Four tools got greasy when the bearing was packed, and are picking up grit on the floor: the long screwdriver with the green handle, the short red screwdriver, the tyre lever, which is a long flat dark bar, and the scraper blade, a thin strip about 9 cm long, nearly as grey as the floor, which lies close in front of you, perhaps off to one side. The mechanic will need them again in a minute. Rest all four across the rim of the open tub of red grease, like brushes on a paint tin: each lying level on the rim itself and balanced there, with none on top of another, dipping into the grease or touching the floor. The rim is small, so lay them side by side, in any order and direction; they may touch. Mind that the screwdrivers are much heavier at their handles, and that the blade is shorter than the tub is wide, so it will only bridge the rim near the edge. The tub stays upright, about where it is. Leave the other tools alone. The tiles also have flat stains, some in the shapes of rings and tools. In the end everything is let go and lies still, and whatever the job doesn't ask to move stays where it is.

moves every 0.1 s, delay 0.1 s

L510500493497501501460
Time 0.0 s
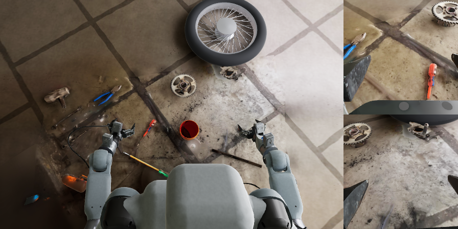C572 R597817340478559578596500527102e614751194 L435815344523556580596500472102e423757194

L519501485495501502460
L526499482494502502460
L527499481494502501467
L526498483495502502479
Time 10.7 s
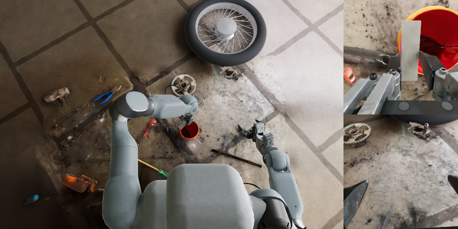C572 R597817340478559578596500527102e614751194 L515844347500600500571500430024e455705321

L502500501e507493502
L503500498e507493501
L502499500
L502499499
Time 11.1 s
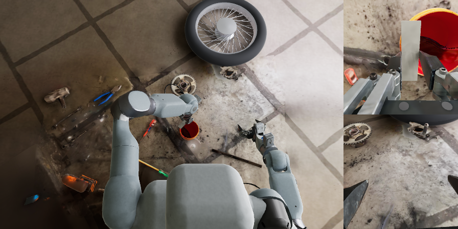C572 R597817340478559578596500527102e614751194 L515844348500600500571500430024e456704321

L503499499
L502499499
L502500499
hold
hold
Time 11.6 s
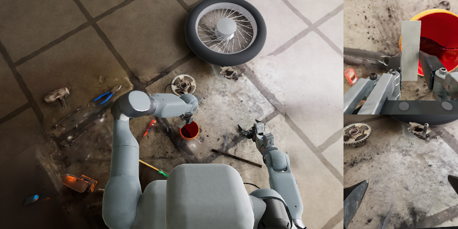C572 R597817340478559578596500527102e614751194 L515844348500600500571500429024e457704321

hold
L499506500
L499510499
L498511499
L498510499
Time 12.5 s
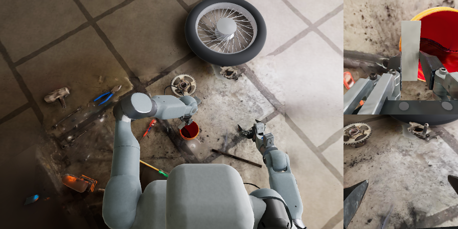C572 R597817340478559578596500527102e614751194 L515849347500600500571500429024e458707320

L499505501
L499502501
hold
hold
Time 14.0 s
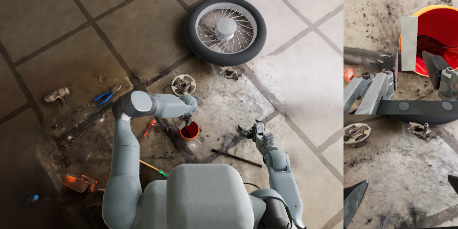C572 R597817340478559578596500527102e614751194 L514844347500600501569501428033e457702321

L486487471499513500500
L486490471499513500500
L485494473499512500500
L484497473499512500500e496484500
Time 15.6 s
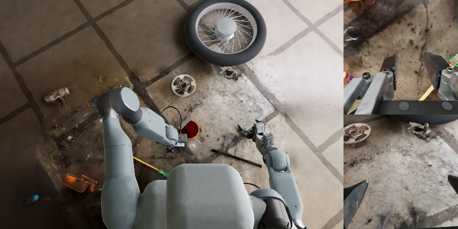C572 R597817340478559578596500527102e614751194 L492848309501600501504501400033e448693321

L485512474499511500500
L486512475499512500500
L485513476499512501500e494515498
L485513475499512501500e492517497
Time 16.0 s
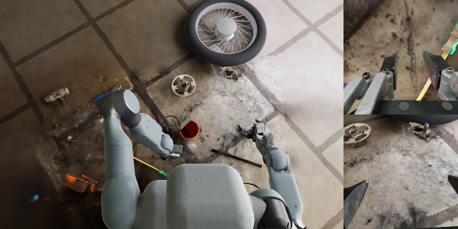C572 R597817340478559578596500527102e614751194 L486853299501600501487501401033e448697321

L485513474499510500500
L486512475500511500500
L486511477500511500500
L488509479499509500500e495513497
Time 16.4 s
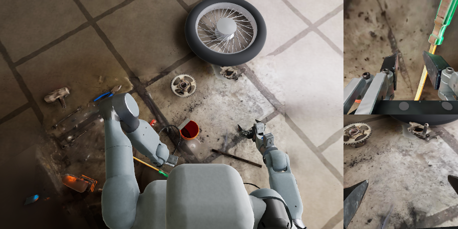C572 R597817340478559578596500527102e614751194 L481858290501600501470501404033e446703320

L490508484499507501500e492512496
L494505490499503501500
L497503493500503500500
L496503493500504500500
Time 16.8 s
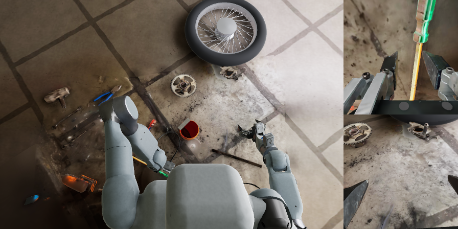C572 R597817340478559578596500527102e614751194 L478861285501600500462500407033e445707319

L494504491499504500500
L496504492500503500500e495506498
L496504493500503500500e494507497
L497503493499503500500
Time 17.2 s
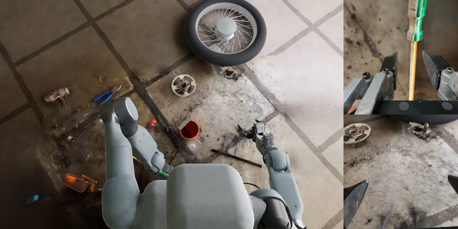C572 R597817340478559578596500527102e614751194 L476863282501600500457501410033e445709319

L497503494500503500500
L497502496
L498501497
hold
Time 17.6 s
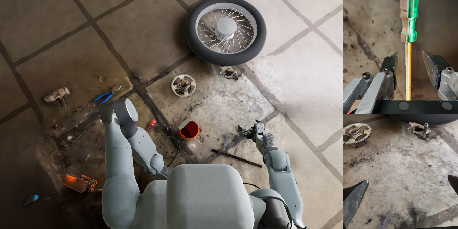C572 R597817340478559578596500527102e614751194 L475864280501600500455500411033e445711318

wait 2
L498509501
L497516502
L496517503500499501500
L497511503e493509496
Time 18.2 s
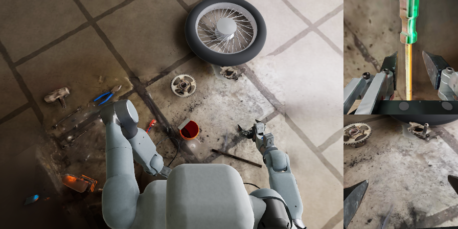C572 R597817340478559578596500527102e614751194 L474867280501600500454500411033e445713317

L499509501e491508496
L501508501
L501508501
L501508502
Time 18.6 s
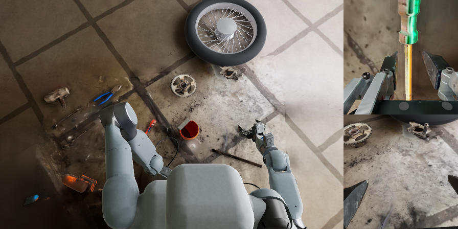C572 R597817340478559578596500527102e614751194 L473871281500600500455500411033e444717316

L502508501
L502507500
L501506500e494506496
L501504500e493504497
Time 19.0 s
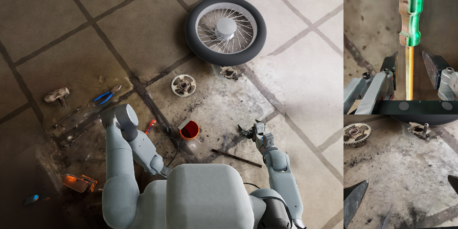C572 R597817340478559578596500527102e614751194 L473874281500600500455500411033e444719315

L501501501
L502500501
hold
hold
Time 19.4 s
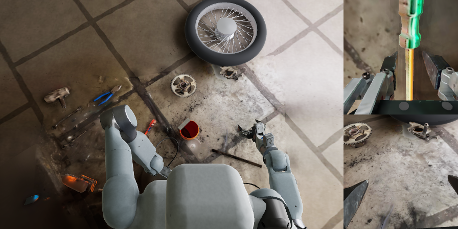C572 R597817340478559578596500527102e614751194 L474875281500600500455500411033e443720315

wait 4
L500500500500500500467
L500500500500500500467
L500500500500500500478
L500500500500500500490
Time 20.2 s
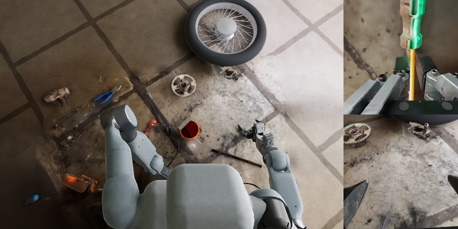C572 R597817340478559578596500527102e614751194 L474875281500600500455500411011e442720315

L500500500500500500490
L500500500500500500490
L500485500
L500470500
L511468513500492499490
L520472523500484499490
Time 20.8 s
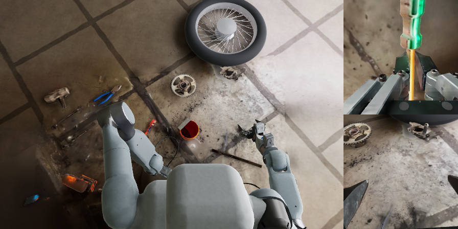C572 R597817340478559578596500527102e614751194 L474868281500600500457499410011e440715316

L526474531501482499490
L526475530500482499490
L525475530500482499490
L525475531501482499490e505479506
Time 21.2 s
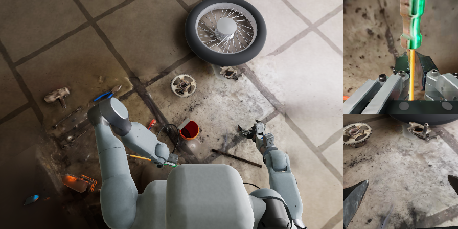C572 R597817340478559578596500527102e614751194 L482858292500600499483499402011e436707316

L523479528502485499490e513479507
L520483527502488499490
L516486524501488500490
L517487525501488500490e513486505
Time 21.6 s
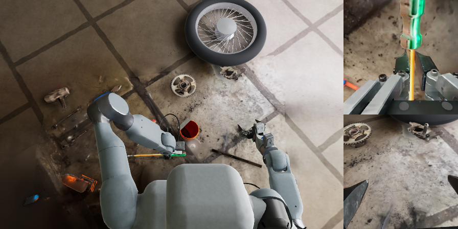C572 R597817340478559578596500527102e614751194 L490850302500600499505499400011e437701318

L519489525501488499490e518484506
L517490528502489500490
L515492527502488500490
L519493526501489499490
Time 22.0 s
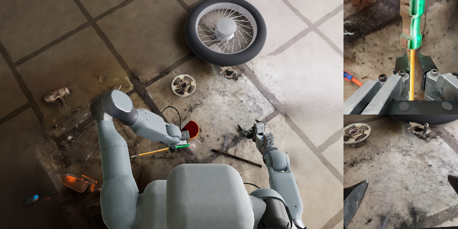C572 R597817340478559578596500527102e614751194 L496846311500600499524499403011e442698320

L519495525501489500490e518493504
L519496525501488500490e522494504
L518497528502489500490
L516499529502488500490
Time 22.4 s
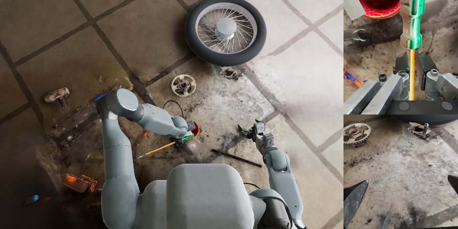C572 R597817340478559578596500527102e614751194 L503844320501600499540499408011e447697321

L519499526501488500490
L519500524500488500490
L518500524501489500490
L514500521501491500490e514502501
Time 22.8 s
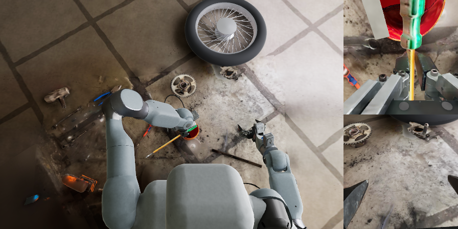C572 R597817340478559578596500527102e614751194 L510844330500600500556499417011e450699321

L511500516501493500490e513500501
L505500511501496500490
L504500510501496500490
L506500508500496500490
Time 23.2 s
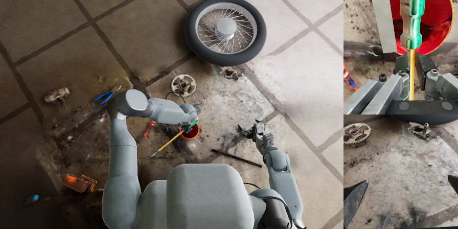C572 R597817340478559578596500527102e614751194 L514844335501600500563500423011e454700321

L507499508501497500490
L506499507501497500490
L506500506500497500490
L506500507500497500490
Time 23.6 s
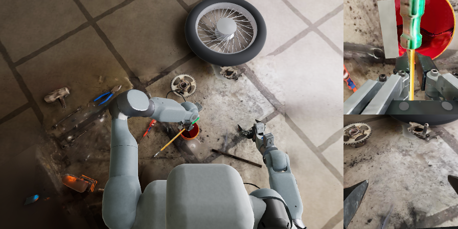C572 R597817340478559578596500527102e614751194 L516844338501600500567500426011e455701321

L505500508501497500490
L503499505
L502499501
L502500500
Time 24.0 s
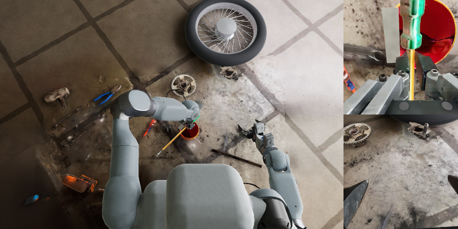C572 R597817340478559578596500527102e614751194 L517844340500600501570500428011e457702321

L502500501
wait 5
L500505500
L500510500
L500511499
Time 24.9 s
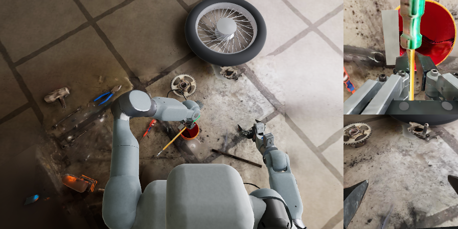C572 R597817340478559578596500527102e614751194 L517845340501600501570500428011e457703321

L499510499
L498509500
L498508500
L498508499
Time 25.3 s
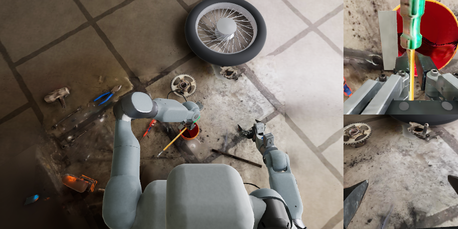C572 R597817340478559578596500527102e614751194 L518848340501600501570500428011e458705321

L498508499
L498505499
L498502500
hold
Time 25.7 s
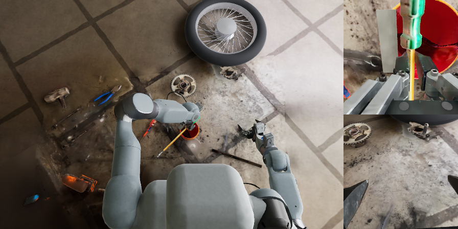C572 R597817340478559578596500527102e614751194 L518850340501600501570500428011e459707320

hold
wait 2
L500501499499500500514
L500500500500500500510
L499500500500500500508
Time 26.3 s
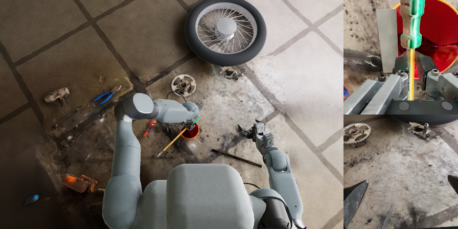C572 R597817340478559578596500527102e614751194 L517850340501600501570500428015e459707320

hold
hold
hold
hold
R500501488495494498460 L500485500
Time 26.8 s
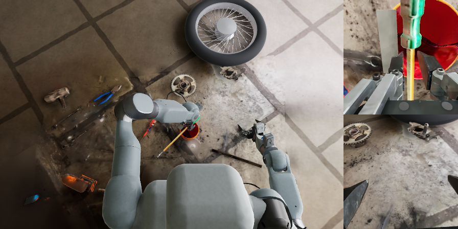C572 R597817340478559578596500527102e615750194 L517850340501600501570500428020e459706321

R500503476490489497460 L500470500
R502503476490489496460 L496463503
R500506480491490497464 L490465501
R500506482492491497476 L486468499
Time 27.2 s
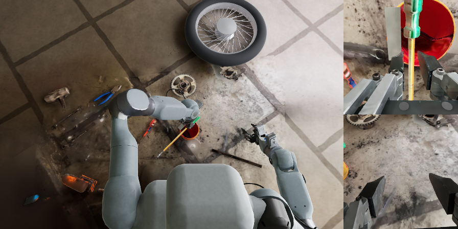C572 R597818332471569566592500540054e624743196 L515840340501600500570500428020e454699321

R501510479491490495488e528475511 L483476499
R500515475489488494500e531471516 L479484499
R499518475489487494500 L474490498
R500520476489487494500 L473493498
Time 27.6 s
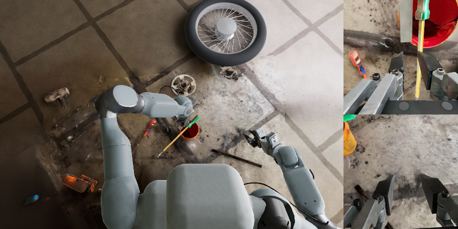C572 R597822323467580551584500554036e634734201 L507831340501600500570500428020e446690321

R501521479489487493500 L473495499e489482497
R502521481490487492500 L473496499e492480498
R501522481490487491500e518485530 L471495501
R500523481490487491500e515488531 L471496500
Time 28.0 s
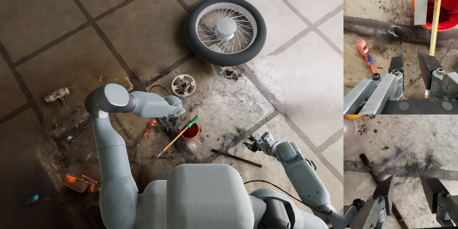C572 R598831314469590532572500569036e641728211 L495829339501600500570500428020e440684319

R501522482491487491500 L472496499
R500522482492487491500 L473496499e494482496
R501522482493487490500 L473496500e499479497
R500521482492487490500 L471495501
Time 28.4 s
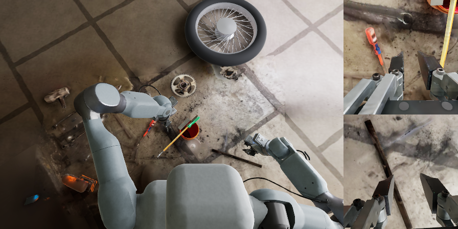C572 R599840307478596515558500582036e644727221 L484828339501600500570499428020e433679317

R499521482493488490500 L471496500
R499521483494488490500 L472497499
R498522481494487490500 L473496500e498484496
R498522482494487489500 L472496500e501482497
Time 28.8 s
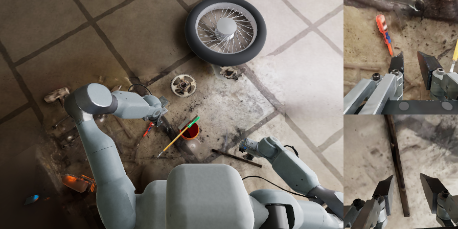C572 R600849299493600504541500591036e643731227 L472827338501600500570499428020e429674314

R498513489496493494500 L472495501
R495504495e493509494 L477497500
R503499501 L484498500
L492498500e508491501
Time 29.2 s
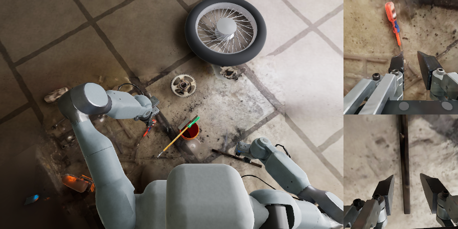C572 R599853296500600499533500594036e639737227 L462825338501600500570500428020e427669313

R499501498 L493498500e511490502
L491498501
Re495506493 L490499501
Re494508492 L492499501
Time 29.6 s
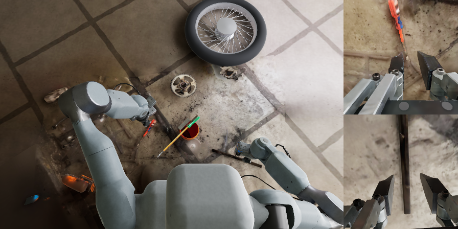C572 R599853296500600499533501594036e639738227 L459825338501600500570500428020e429666313

L493498501e505494500
L493498501e507494501
L493498501
Re495506493 L496499500
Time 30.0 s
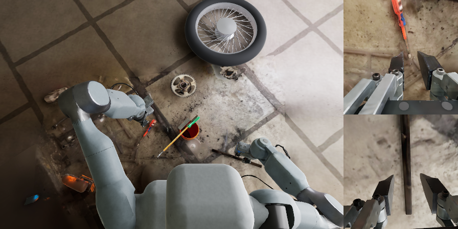C572 R599853295500600499533501594036e638739225 L455824338501600500570500428020e430665312

Re495506494
hold
hold
hold
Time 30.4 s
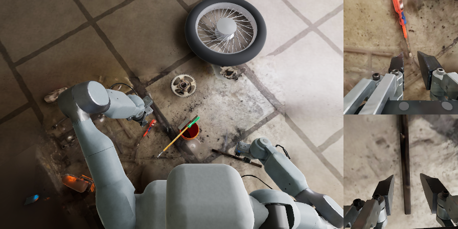C572 R599853296500600499533501594036e637740224 L455824338501600500570500428020e429665312

hold
hold
hold
hold
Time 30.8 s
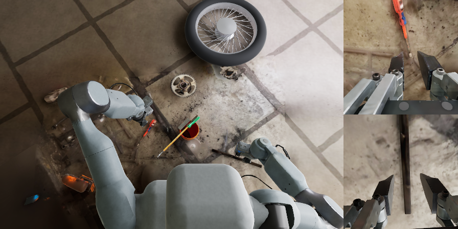C572 R599853296500600499533501594036e636741224 L455824338501600500570500428020e429665312

R495513502
R491525504
R493518503
R498515503e486516497
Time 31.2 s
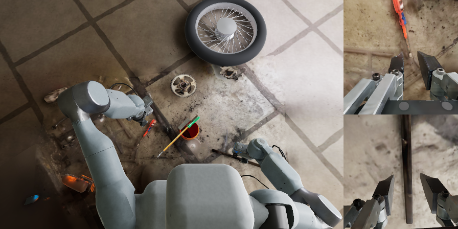C572 R596859296500600498533502594036e633745225 L455824338501600500570500428020e429665312

R498518505e482518496
R494519500
R499512500
R500509502
